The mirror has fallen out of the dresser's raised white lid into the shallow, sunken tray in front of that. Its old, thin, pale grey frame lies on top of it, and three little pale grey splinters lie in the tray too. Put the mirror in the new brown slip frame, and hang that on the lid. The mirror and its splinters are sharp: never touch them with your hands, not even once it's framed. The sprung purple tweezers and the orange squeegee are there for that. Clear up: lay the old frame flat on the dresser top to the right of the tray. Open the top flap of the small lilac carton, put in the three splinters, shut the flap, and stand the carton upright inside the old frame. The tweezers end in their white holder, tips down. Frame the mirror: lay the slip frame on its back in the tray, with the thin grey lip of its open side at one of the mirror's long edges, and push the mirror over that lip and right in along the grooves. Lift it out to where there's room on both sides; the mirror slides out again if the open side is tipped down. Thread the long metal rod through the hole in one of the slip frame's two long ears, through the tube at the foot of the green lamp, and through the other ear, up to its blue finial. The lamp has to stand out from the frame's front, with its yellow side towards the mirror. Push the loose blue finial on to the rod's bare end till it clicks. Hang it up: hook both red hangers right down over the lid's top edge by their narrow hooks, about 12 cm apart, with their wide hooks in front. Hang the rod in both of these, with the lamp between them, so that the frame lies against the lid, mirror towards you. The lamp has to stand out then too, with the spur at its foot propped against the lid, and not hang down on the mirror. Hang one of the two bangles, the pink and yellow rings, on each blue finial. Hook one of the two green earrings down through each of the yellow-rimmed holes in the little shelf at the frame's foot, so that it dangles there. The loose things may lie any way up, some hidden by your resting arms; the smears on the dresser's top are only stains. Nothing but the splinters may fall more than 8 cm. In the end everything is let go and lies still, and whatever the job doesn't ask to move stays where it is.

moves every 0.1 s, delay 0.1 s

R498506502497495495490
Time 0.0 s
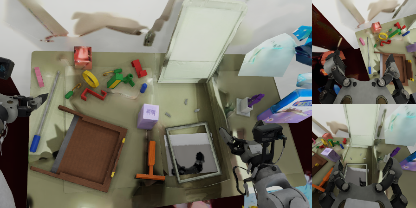C564 R603667315475527593597501525121e632643178 L455663324514559580599499483121e481657210

R495512503494489490490
R496513506493487488484
R496512506493487488489
R496512507493486487484
R496512507494486487489
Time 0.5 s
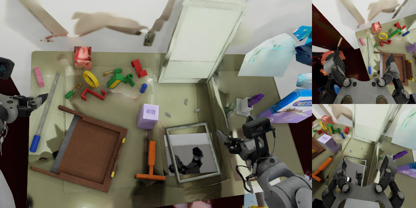C564 R600674316463544582588488546099e641645187 L455663324514559580599499483121e481657210

R497512507494487488484
R496513506493487488489
R495513506493486488483
R495512507494486488489
R496512507494487487483
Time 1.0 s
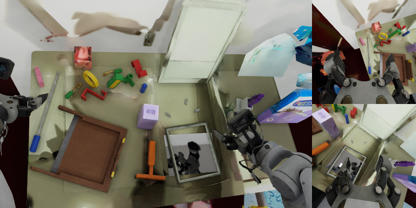C564 R598682318457562565571478568074e651647202 L455663324514559580599499483121e481657210

R496512507493487487489
R495512507493486488483
R496512508494486488489
R496512508493487488484
R496512508493487488489
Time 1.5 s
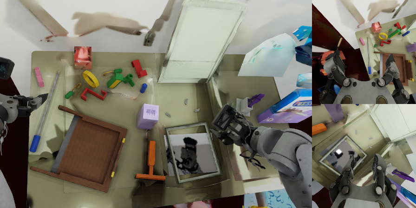C564 R595690319459579545547476585051e656648219 L455663324514559580599499483121e481657210

R496511509494487488484
R496512508494487488489
R495512507493487488484
R495512507493487488490
R494511508493487489493e501488542
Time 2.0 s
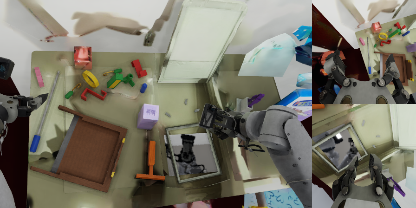C564 R594697321470592526520480596027e655647238 L455663324514559580599499483121e481657210

R494512508493487489500e501484543
R500512509494487487500
R497512508493487487500
R493511507493488489500e488489535
R493509506495490492500e492486532
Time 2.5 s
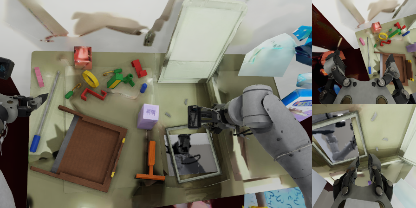C564 R591704323485599508495492600025e651643255 L455663324514559580599499483121e481657210

R498506506497492492500
R500504504498495495500
R496504503497495497500e497489517
R497506502497495495500e497485520
R501505504497494493500
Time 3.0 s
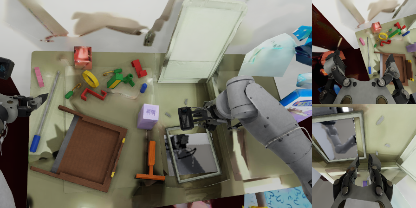C564 R590707324494600501483498599025e647638265 L455663324514559580599499483121e481657210

R500505504497493494500
R497504503498496497500
R497502501e499490510
Re503490507
R504499502
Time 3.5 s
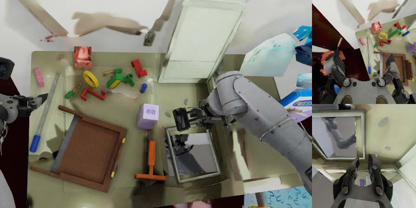C564 R589708325499600498477502597025e645635270 L455663324514559580599499483121e481657210

R503499501
hold
hold
hold
hold
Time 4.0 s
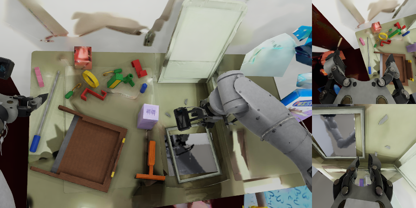C564 R590708325500600498477502597025e645634270 L455663324514559580599499483121e481657210

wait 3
R500511500
R500520499
R500519497
R499516497e499493507
R499514499e500489510
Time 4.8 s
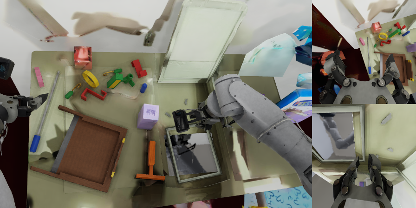C564 R589715324498600498478502598025e645635270 L455663324514559580599499483121e481657210

R505512502
R503508502
R500507500
R498508499e498491509
R499509498e499489510
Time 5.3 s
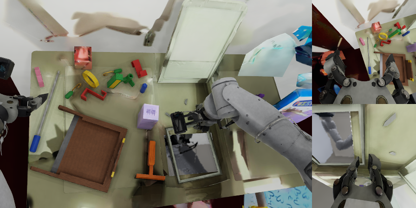C564 R589720324499600498478502598025e644633272 L455663324514559580599499483121e481657210

R504507502
R503507502
R501505500499500499475
R498502499499499500475e498497504
R498501499500499500487e499496504
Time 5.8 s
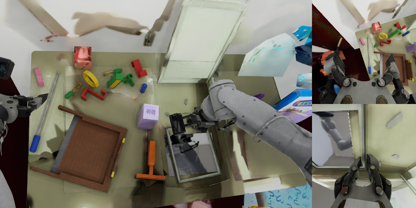C564 R590722325500600497477502597009e644631274 L455663324514559580599499483121e481657210

R499500500500500500492
R501500500500500500492
R501500500500500500492
hold
hold
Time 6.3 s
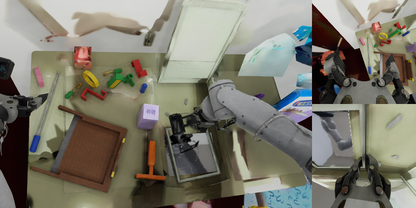C564 R590722325500600498477502597009e645629275 L455663324514559580599499483121e481657210

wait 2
R503484498500496500492
R506468496500492500492
R512472496501486500492
R516485494501482500492
R518495490500481500492e518469505
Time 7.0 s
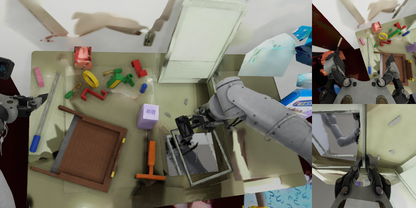C564 R594713322500600497459502591009e650623275 L455663324514559580599499483121e481657210

R518497491500481500492e515458511
R523495494501481498492
R522495494501481498492
R520496491501480499492
R519496491501480499492
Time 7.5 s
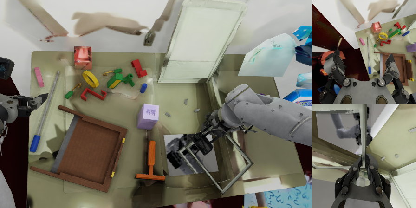C564 R602712317501600498430502572009e657608277 L455663324514559580599499483121e481657210

R519497490500481499492
R518497491500481500492
R518497490500481500492e504473501
R518497490500482499492e502470503
R520496492501481498492
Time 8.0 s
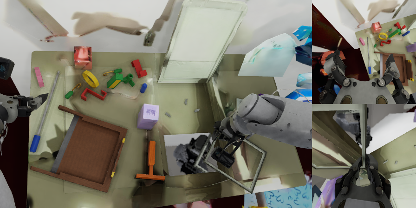C564 R612712312501600498410502544009e661598276 L455663324514559580599499483121e481657210

R517496492500480500492
R518497490500481500492
R518497491500481499492
R517497490500481500492e502481498
R517496491500481500492e502482497
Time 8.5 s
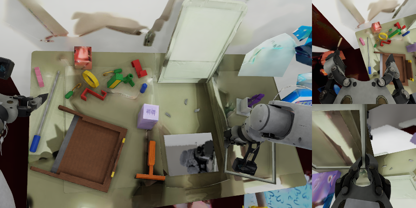C564 R620711307501600499400501510009e663590275 L455663324514559580599499483121e481657210

R517499492500483499492
R513502493500486500492
R510504493500489500492
R506505496500494500492
R502506499
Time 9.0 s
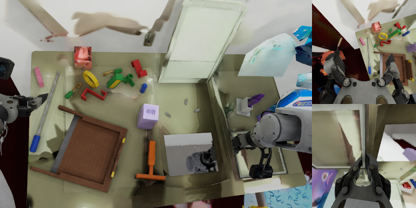C564 R626712304502600499401502487009e663586274 L455663324514559580599499483121e481657210

R501508501
R500508500
R500508500
R500506500
R499503501500499500514
